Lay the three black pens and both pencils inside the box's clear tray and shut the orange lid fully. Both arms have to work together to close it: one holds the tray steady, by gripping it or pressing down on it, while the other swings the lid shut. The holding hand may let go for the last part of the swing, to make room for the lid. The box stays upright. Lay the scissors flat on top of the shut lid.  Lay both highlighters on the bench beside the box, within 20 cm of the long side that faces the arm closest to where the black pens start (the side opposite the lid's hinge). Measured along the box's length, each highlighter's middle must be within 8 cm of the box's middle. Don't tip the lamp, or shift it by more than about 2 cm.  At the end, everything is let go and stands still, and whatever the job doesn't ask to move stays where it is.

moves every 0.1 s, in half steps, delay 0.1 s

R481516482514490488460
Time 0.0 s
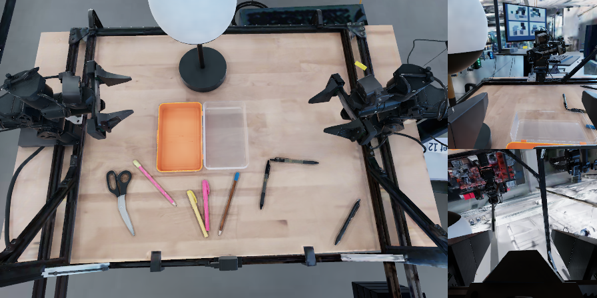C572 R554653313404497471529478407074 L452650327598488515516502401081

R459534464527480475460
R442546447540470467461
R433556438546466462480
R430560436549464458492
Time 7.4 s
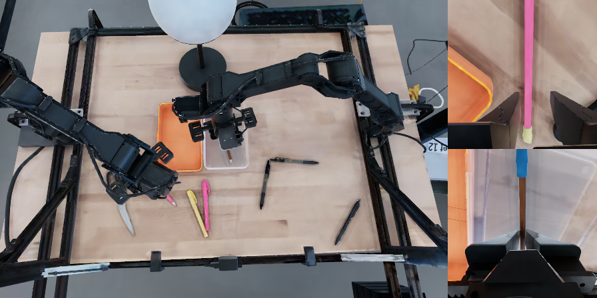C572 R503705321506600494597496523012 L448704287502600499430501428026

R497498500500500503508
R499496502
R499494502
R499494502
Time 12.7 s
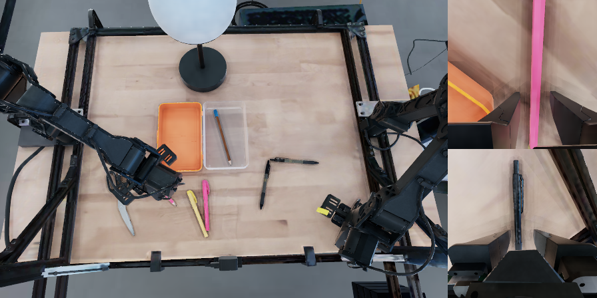C572 R588705255517598493579482441031 L449709288502600500431501428026

R500504500500500500469 L500500500498500499474
R500508500500500500469 L500500500498500499474
R500508500500500500481 L497502500500500500486
R502504501500500500491 L497502500502500501494
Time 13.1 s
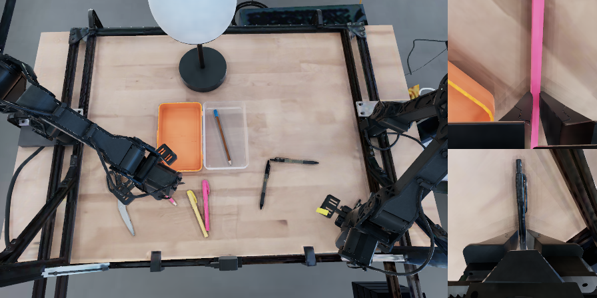C572 R588705255516598492579482441010 L449709288503600499431501428006

R502504501501500498491 L500500500500500500494
R500504503501500498491 L500500500500500500494
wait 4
R490478510502494501491
R480454518500486503491
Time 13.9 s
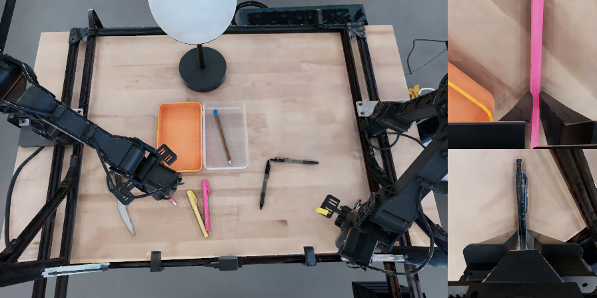C572 R587703256517598493580482443010 L449709288503600499431501428006

R442458545499478504491
R411474567501472506491
R393484583501468508491
R390482587500466507491
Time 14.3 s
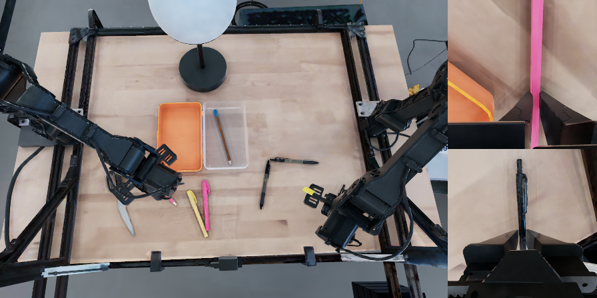C572 R573698268514599496589485457010 L449709288503600499431501428006

R390482587500468507491
R390482587500468507491
R390484587503468507491
R389482588503468507491
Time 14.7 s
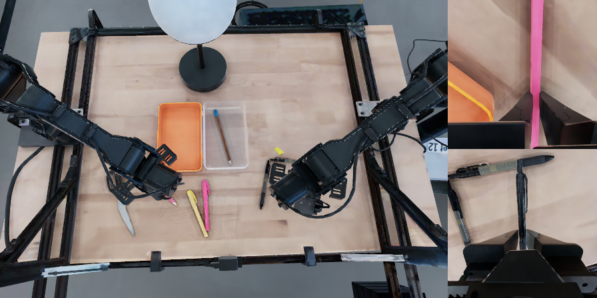C572 R550695285511599498597489478010 L449709288503600499431501428006

R389482588501466506491
R389482588501468506491
R389480588500468507491
R389480588500468507491
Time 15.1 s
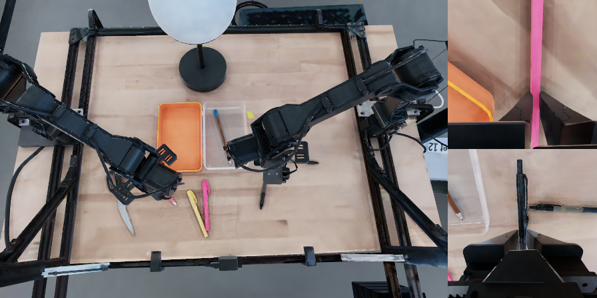C572 R528692303507600500600493501010 L449709288503600499431501428006

R395486583501468506491
R403490579503470507491
R434524552502482504491
R465556529500492500491
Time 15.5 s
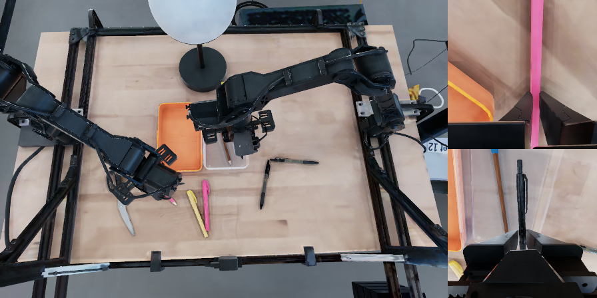C572 R509691318503600501598497520010 L449709288503600499431501428006

R486570510
R495568504
R500538500499498502514
R500516500499500502510
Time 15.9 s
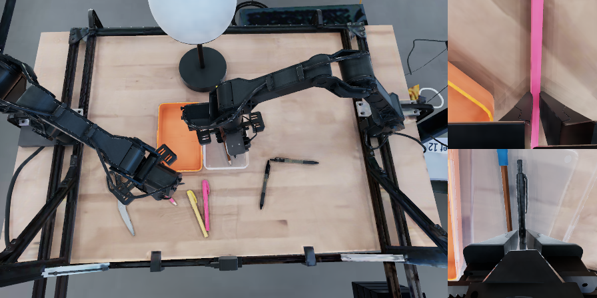C572 R508704319503600501598497520010 L449709288503600499431501428006

R498500499500500500507
hold
hold
hold
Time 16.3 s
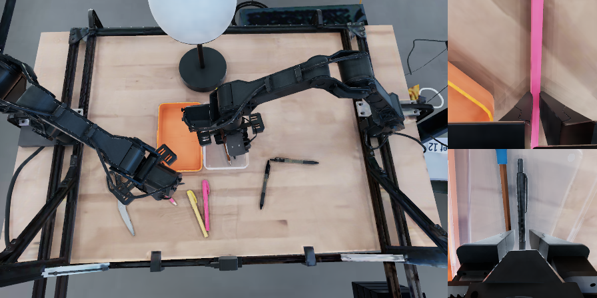C572 R508704319504600501598496521018 L449709288503600499431501428006

hold
R500466500500482500500 L499468502500506500494
R503432500500462500500 L499438502500514500494
R523422492499450502513 L518416513500520500494
R543430484499448502513 L536412525500522500494
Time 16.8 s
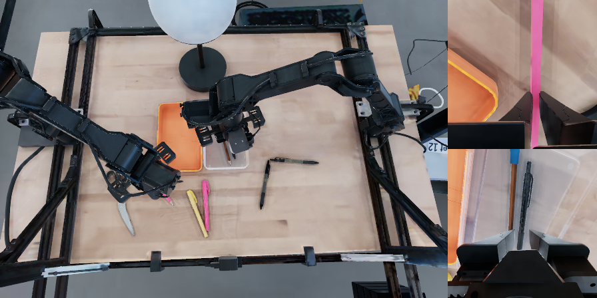C572 R510692319502600501589497545026 L451697289501600499424500435006

R580478470502440501508 L570440549498524499494
R609514459500432500500 L591470569498526499494
R626540456501426498500 L603490580500526500494
R621542456500424500500 L605492581501526498494
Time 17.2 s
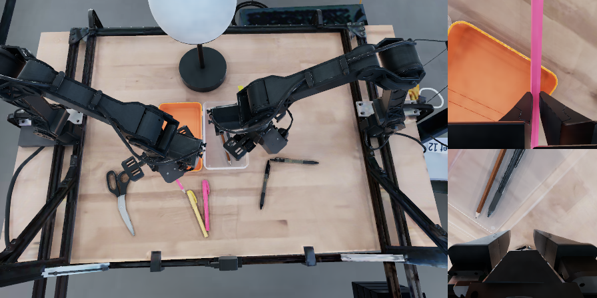C572 R532694312502600501559498581030 L468692303500600497414499449006

R621540456500426500500 L605496581501528498494
R621540456500428500500 L606494579498528499494
R597532466500442500500 L596500572500526500494
R572524475500456500500 L588506566500522500494
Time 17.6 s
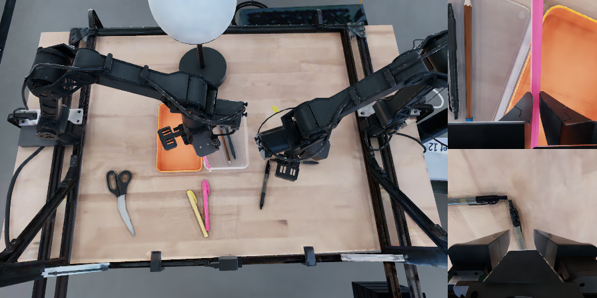C572 R553701305501600501517498598030 L488693318499600495406498466006

R534510487499478502500 L553536542500512500494
R512504496500492500500 L529560521
L511566505
L506558502
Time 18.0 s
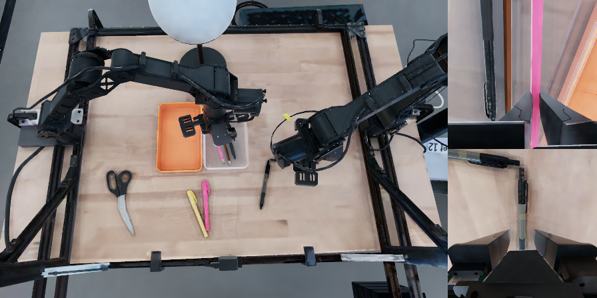C572 R556702304501600501511499599030 L493704322499600495405497469006

L503532500501500498514
L502512501501502498511
L503498500500500497508
hold
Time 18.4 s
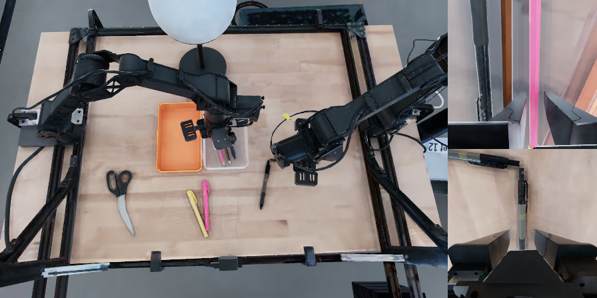C572 R556702304501600501511499599030 L492707323499600495405497470016

L502496501
hold
hold
hold
